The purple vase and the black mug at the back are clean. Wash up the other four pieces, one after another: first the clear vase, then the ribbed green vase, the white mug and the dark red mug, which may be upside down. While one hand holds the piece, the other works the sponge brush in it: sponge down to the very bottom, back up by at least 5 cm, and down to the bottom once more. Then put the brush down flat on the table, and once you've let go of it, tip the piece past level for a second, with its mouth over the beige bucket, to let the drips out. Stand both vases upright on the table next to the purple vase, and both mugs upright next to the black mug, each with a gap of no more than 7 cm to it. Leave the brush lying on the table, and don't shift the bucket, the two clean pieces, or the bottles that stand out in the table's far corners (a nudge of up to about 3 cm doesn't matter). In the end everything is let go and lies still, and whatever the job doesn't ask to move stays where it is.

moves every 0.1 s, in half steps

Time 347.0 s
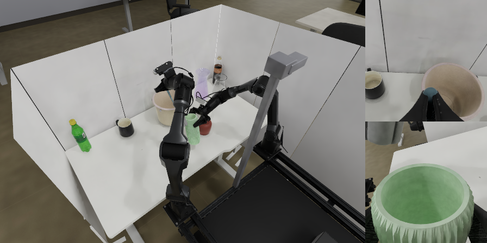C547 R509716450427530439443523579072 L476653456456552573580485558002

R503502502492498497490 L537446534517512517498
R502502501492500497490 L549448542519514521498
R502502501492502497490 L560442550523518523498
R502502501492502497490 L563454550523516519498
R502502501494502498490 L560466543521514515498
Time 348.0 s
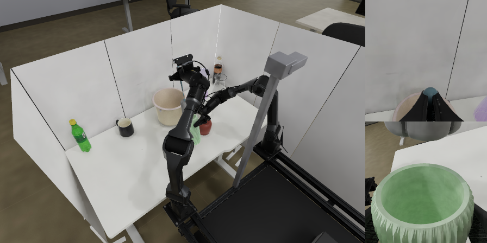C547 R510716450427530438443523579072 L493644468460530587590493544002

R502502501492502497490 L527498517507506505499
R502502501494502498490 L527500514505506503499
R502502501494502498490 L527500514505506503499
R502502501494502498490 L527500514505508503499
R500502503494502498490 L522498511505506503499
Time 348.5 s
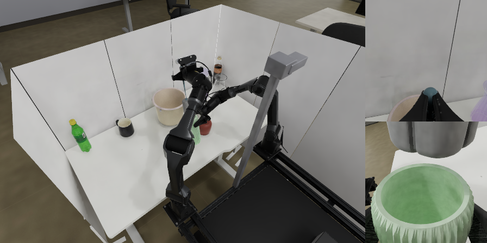C547 R510716450427530438443523579072 L496644469461528588591494542002

R500502503494502498490 L516498509503504502499
R502502501494502498490 L513498507
R500502500494502498490 L511496508
R500502500494502498490 L510496507
R500502500494502498490 L510496507
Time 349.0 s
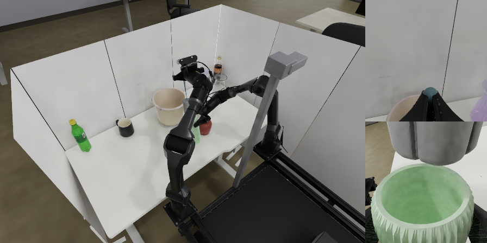C547 R510716450427530438443523579072 L497645470462527588591495541002

R500502500494502498490 L509494504
R500502500494502498490 L509494504
R500502500494500498490 L509494504
L509494504
L507494505
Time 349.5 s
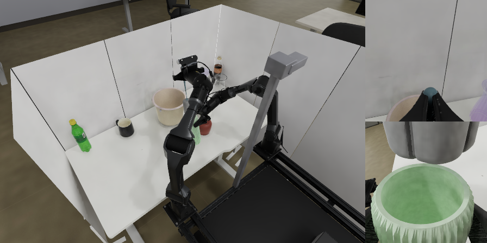C547 R510716450427530438443525578072 L497645470462527588591495541002

L507494505
L507494505
L507494505
L507494505
L508498499504500501499
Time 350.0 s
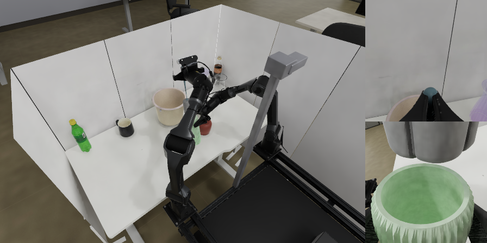C547 R510716450427529438443526578072 L497645470462527588591495541002

L509500494504496501499
L510512485506492502499
L506522477506486502499
L505536476504488501499
L501540478503492500499
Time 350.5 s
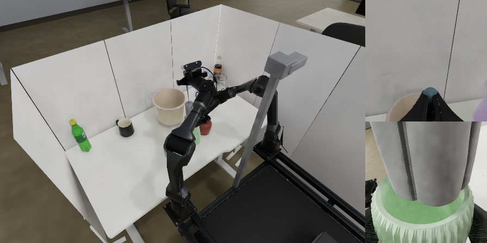C547 R510716450427529438443526578072 L500649468458525587589496545002

L502552480
L505564479
L507564480
L511566481
L513566482
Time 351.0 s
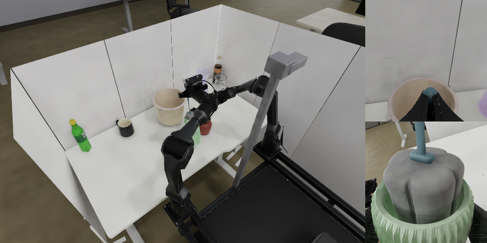C547 R510716450427529438444526578072 L501666464456525586588496547002

L514570480
L509546487
L515546489503502502499
L521554491502502504499
L527570493500502507499
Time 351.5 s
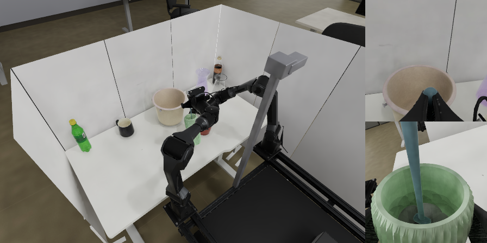C547 R510716451427529438444526578072 L505679462457524587589497545002

L518552496
L516556494499500504499
L520564492499500504499
L521570491498498506499
L516562492
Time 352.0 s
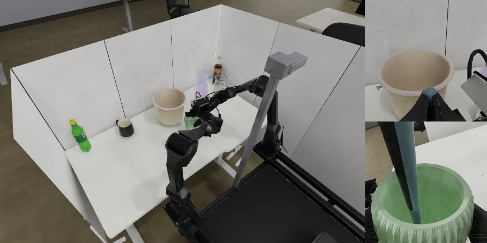C547 R510716451427529438444526578072 L510692460457525587590502543002

L509550491
L501518496
R501494498 L497498500
R501492498 L485460504500498497499
R501494498 L473424507500498493499
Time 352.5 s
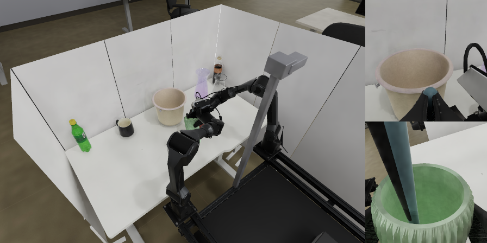C547 R510717451427529438444526578072 L511692460457524587590503543002

R500494500 L460396508504496488499
L454380506508494486499
L460404504505496489499
L470430501503496492499
L487476498
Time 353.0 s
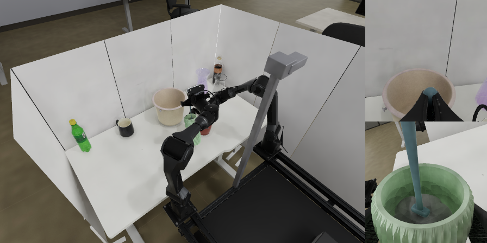C547 R510717451427529438444527578072 L504674462457524587589496545002

L498508496500498500499
L509540494499500502499
L520566492497500505499
L522570493497500508499
L525574493497500508499
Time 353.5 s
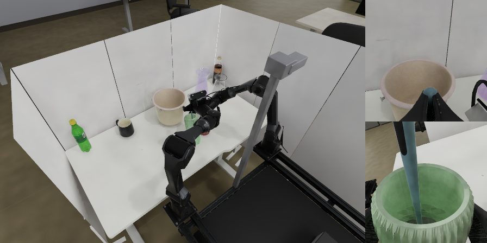C547 R510716451427529438444527578072 L507684461457525587590499544002

L523574492498500506499
L521568491499500504499
L514554490
L509544491
L500512497
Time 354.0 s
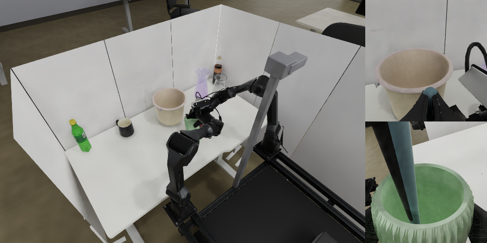C547 R510717451427530438444526578072 L511693460458523588590502543002

L495486504
R501496498 L479444505500496497499
R501496498 L464406509503496492499
L453376508507494487499
L448364507508494486499
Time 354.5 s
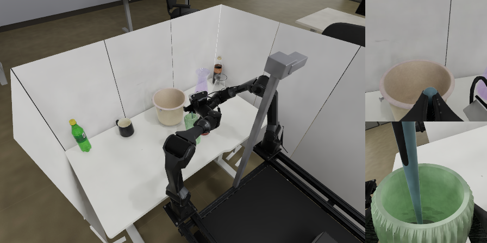C547 R510716451427529438444526578072 L507680462457523587590499544002

L457362511505496489499
L467364516502498494499
L472368519
L473370520
L479400519
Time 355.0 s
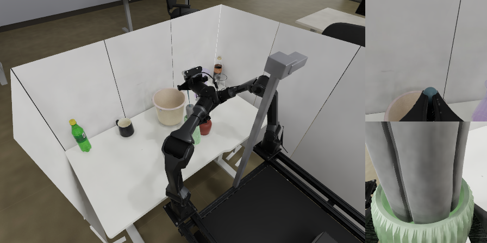C547 R510716451427529438444526578072 L500651466457522588589493545002

L482428514
L488466506
L492490504
L494502501
L494502501
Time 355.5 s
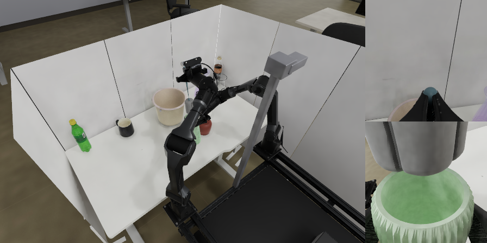C547 R510716451427529438444526578072 L499644468457523587589494545002

L493500500
L493500500
L494500498
L494500498
L493500500
L493500500
L494500498
L494500498
L493500500
R498492516500504503490 L488506486496498495499
R496484534499508504490 L483512473493496490499
R494472557500514507490 L476528451486496482499
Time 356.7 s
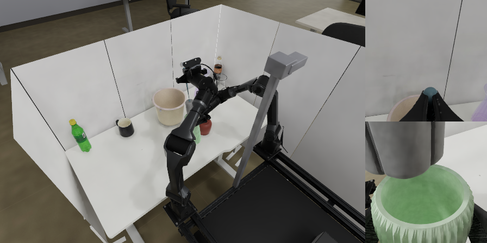C547 R510716453426529439445526579072 L499645466457526587589493546002

R494460574502518511490 L470542435479494478499
R492454573502518511490 L472544436479494478499
R495446575502518514490 L478552445479494478499
R497442576502520514490 L482562453477494477499
R500440583502520514490 L485568455477492477499
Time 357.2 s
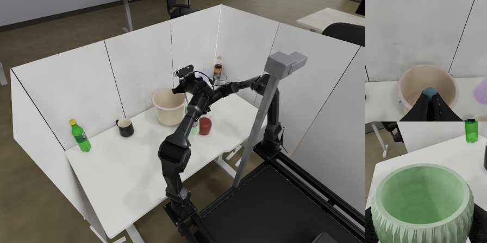C547 R510710468418526450454522586072 L495655455460544580585487550002

R497450562502516511490 L489552467483494483499
R502448563503516512490 L491556474484492481499
R506446568505516513490 L492564480483490478499
R509440577506518516490 L491576481480488476499
R506448563503516512490 L492558484484490481499
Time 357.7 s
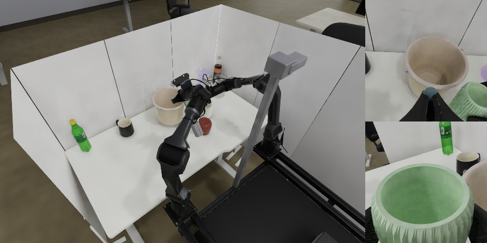C547 R511704481411522460463518591072 L494668451462558572581483556002

R507446562505516513490 L493562490484488481499
R512442565506518512490 L493572495484484481499
R517436576510520514490 L494586498482482477499
R512446563506516512490 L497570500486486482499
R515446562508516513490 L499572504486486482499
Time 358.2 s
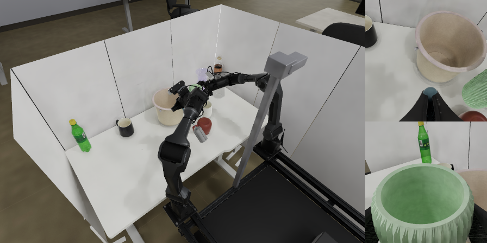C547 R514697492407519470472513595072 L493680450462568563573481565002

R520442566511518513490 L500576507484486481499
R525436575512520514490 L499588509483484478499
R519444560511516513490 L500568507487486484499
R521442560512516511490 L501568506487486484499
R526440563515518510490 L501572506486484482499
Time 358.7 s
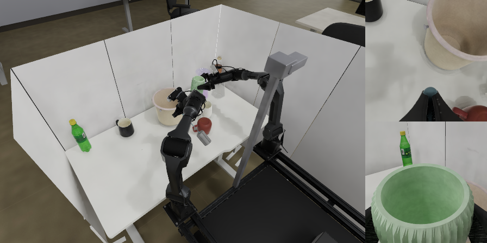C547 R519690505403516481481506598072 L492695451464578551564480575002

R532432572516522512490 L501584506483482478499
R525444557515518510490 L502566504486486482499
R527444559519520508490 L504566501487486481499
R530442565521522508490 L506572502485484480499
R537434576526526509490 L508584503482482477499
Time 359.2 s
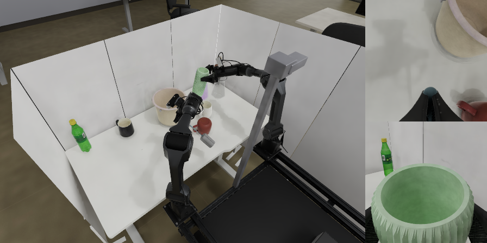C547 R524683514401514491490498600072 L493707452469586540554481582002

R536434577531528505490 L510592503479480475499
R532438572534528504490 L510594503479480475499
R528444564533526502490 L510588503480482476499
R522452555534524500490 L512588504480482476499
R517456549536522498490 L512588504480480476499
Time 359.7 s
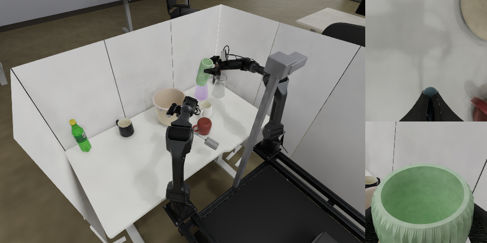C547 R530676526401513507504481598072 L494726453478595523542488590002

R512460545537520497490 L513586507480480476499
R505464541536520494490 L513584509483480476499
R499468536537518492490 L512582511485480477499
R494470533537518492490 L510582510485480477499
R494472523531514495490 L509556509490484483499
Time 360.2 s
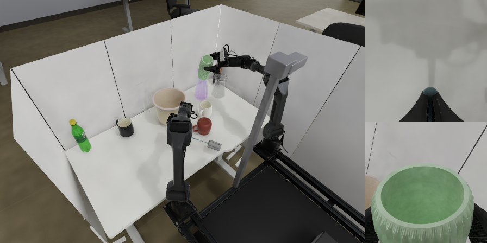C547 R531674532403516519511460591072 L496747453490599505527498596001

R484476516532512493490 L508556506492484484499
R477478511536510491490 L507564507492484484499
R473478510539510491490 L507568507492484484499
R464482506544510487490 L505560506494488488499
R454488502549510483490 L503548507497490490499
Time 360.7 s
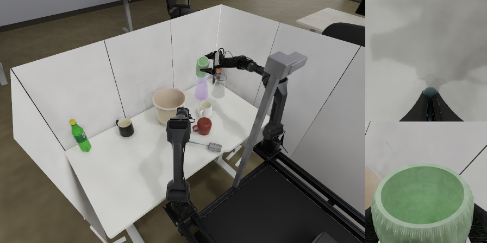C547 R526675532404519522508445583072 L497759452497600497520503598001

R445494495553508481490 L503528507499494494499
R439498489556508481490 L503518507
R437502485556506481490 L501510506502496497539
R436510484555506478490 L501508506502496497539
R437518482552506478490 L500506503501498498526
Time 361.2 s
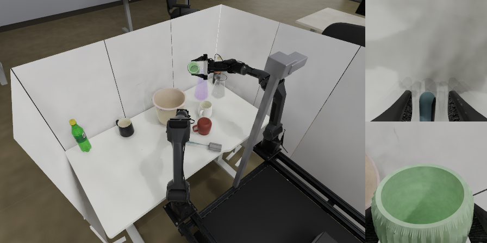C547 R511679525407525528496419559072 L497763453499600498519503598035

R438524480552508476490 L500504500500496497507
R441524483552508476490 L498490499
R443522484553510477490 L498476499
R448520490552512478490 L500448500
R453518496551516477490 L499420502
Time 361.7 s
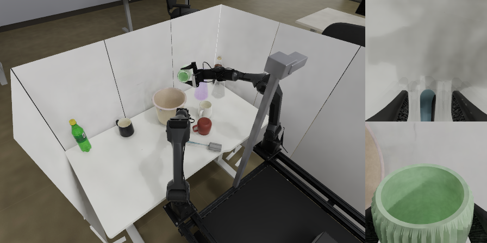C547 R497686517411529536482407531072 L497759453498600497518503598038

R471508506537516482490 L500426503
R472508512537518482490 L503438500
R468504514542518479490 L502450497
R467504518549520473490 L504464498
R469504520548520470490 L503476500
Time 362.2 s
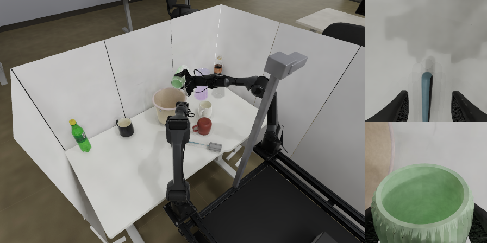C547 R489694515419533548468406512072 L497750454498600498518503598038

R482494522537518480490 L504484501
R488492523532516479490 L506488499
R489490522531514480490 L504488501
R488488521532512479490 L504488501
R494484515525510486490 L504488501
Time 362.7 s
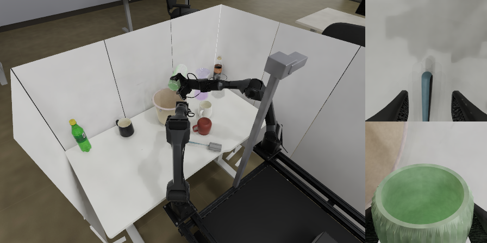C547 R485699517427536558456410500072 L497750454498600498518503598038

R495480514523508485490 L503488500
R492478514523508485490 L504490498
R491478513526506484490 L506490499
R492480511526506484490 L503490500
R495480511525506486490 L506490499
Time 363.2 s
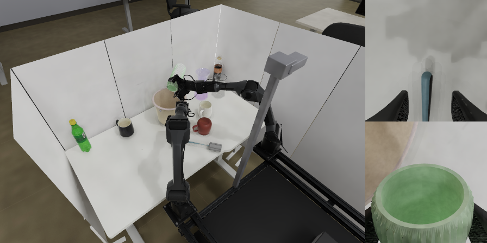C547 R483701518432537563447416492072 L497750454498600498518503598038

R493478510523504485490 L506490499
R497472510520504490490 L503488500
R500470510516504494490 L503488500
R503470510511504498490 L506490499
R505470511511504498490 L506490499
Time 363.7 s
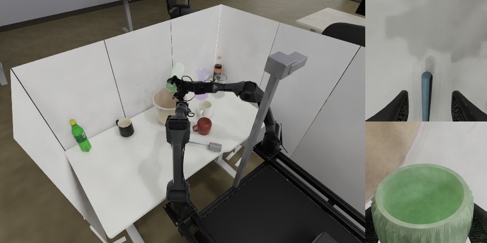C547 R482701518434538564443419489072 L497750454498600498518503598038

R503468510513504499490 L504490498
R505470511513504499490 L503488500
R505470511512504501490 L504488501
R506470509511504498490 L504490498
R504472508511504498490 L504490498
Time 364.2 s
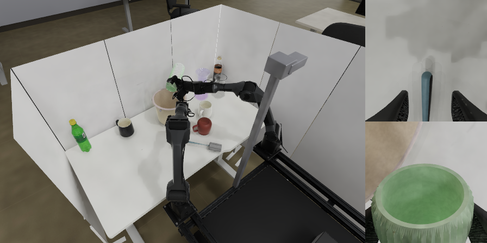C547 R482701518433538565443419489072 L497750454498600498518503598038

R504472508511504498490 L506490499
R506470509511504498490 L504490501
R506470509511504498490 L504488498
R505470511511504498490 L504490498
R505470511511504498490 L504490498
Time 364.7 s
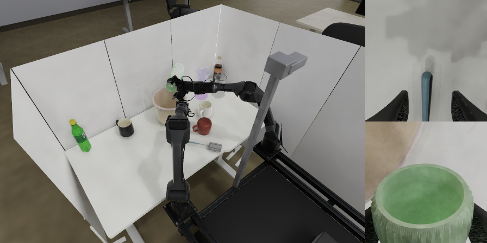C547 R482701518434538564442419488072 L497750454498600498518503598038

R505470511510504500490 L504490498
R505470511512504501490 L504490501
R505470511512504501490 L504490501
R505470511513504499490 L503492500
R510468510507506500490 L503490500
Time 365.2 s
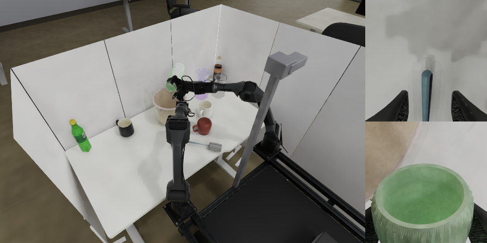C547 R482701518433537565443418489072 L497749454499600498517503598038

R516466509502506504490 L503490500
R528458505493510513490 L503492500
R543450506484514518490 L503492500
R550442506477516525490 L502492501
R553438506472516529490 L502492501
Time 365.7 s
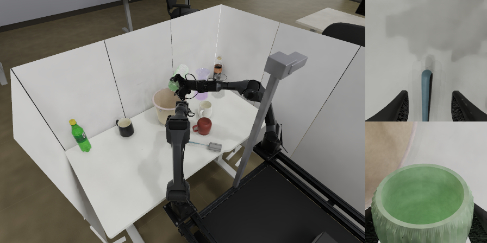C547 R487699516434540563451413505072 L497749454499600498517503598038

R556442508472516529490 L502492501
R556444508471516531490 L503492500
R557448506471516531490 L503492500
R560448506471514531490 L500494500
R564450506471514531490 L500494500
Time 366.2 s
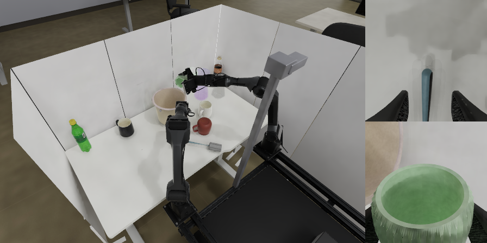C547 R497693516433543561470410531072 L497749454499600498517503598038

R569450507471514531490 L500494500
R576454507472514532490 L500494500
R580456508472514532490 L500494500
R582462509474514533490
R583464510476516534490
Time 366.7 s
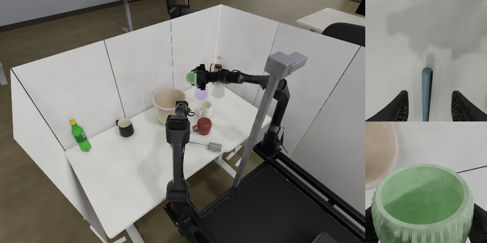C547 R515689517432544558497419558072 L497748454500600498517502599038

R581470514480516535490
R579474517482518536490
R574482523483520537490
R569488527483520537490
R560498536483522537490
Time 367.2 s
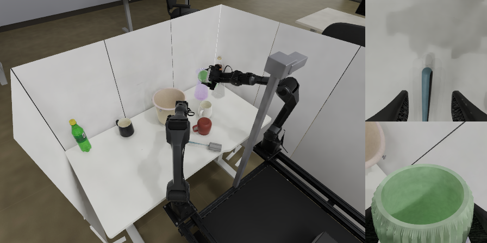C547 R532691521432540562525433570072 L497748454500600498517502599038

R554504541484522540490
R547516548484522540490
R542522552484522540490
R523508536492514529490
R516520536490510527490
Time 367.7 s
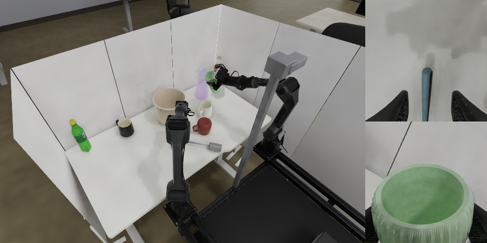C547 R541698529435534568550453573072 L497748454500600498517502599038

R515532540487510528490
R512526535490508525490
R510538534488506523490
R509546536484504526490
R506536529488504523490
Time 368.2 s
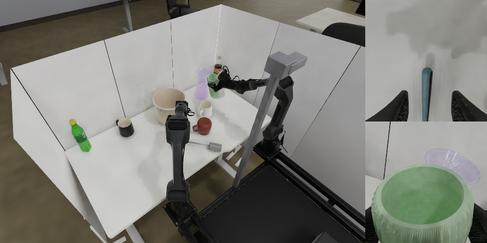C547 R545709536435533569563473573072 L497748454500600498517502599038

R504546525485502524490
R505552523484502526490
R505544521485500524490
R502544514488500521490
R499538509493498517490
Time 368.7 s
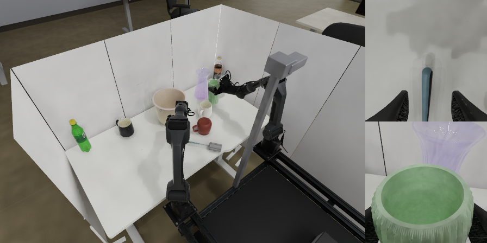C547 R547722539433533567569493572072 L497748454500600498517502599038

R498534506497498515490
R498528506497498510490
R498522506499498509490
R498514506499498509490
R497508505503498507490
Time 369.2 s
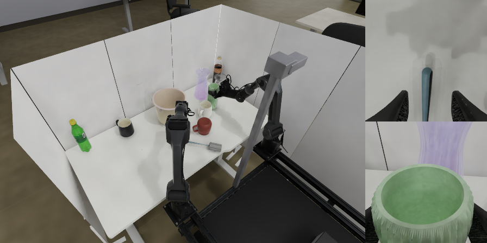C547 R548729539432533565569499572072 L497748454500600498517502599038

R498506503504498505490
R496510502
R499514502
R500520500
R502520501
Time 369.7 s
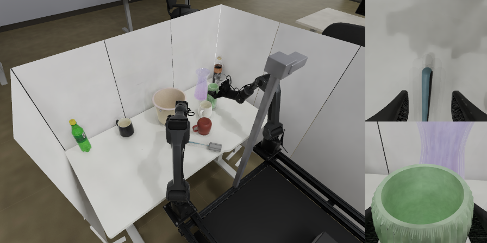C547 R547729540430529566569500573072 L497748454500600498517502599038

R503518500
R503518500
R503520500
R503520500
R503518500
R503520500
R503520500
R503518500
R503520500
R503520500
R503518500
R503520500
R503520500
R503534500498500496528 L502496504503506502500
R503548500498500496528 L504494508505510503500
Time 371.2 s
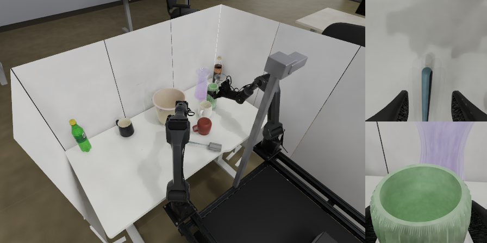C547 R547730540430527566569500573086 L497748454500600498517502599038

R504550498496500495522 L510484520511520508500
R503548495495498494500 L518476530517530510500
R510538490495498494500 L523468541522538513500
R514530483495498494500 L524466546526542516500
R532520469495498494500 L524466549527544517500
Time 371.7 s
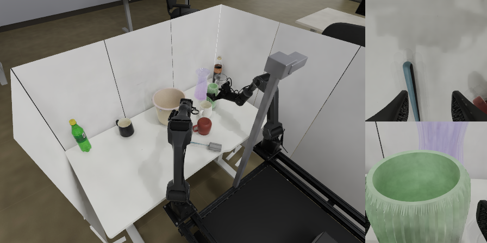C547 R548733540430526567569501572098 L501743459495599509536494593038

R544510455496498492500 L524468549526546519500
R552494444496498492500 L525472547524544517510
R554488438496498492500 L525474545523542516510
R543492447496496492500 L520480537519532511505
R533500437492496487500 L522480538519532511511
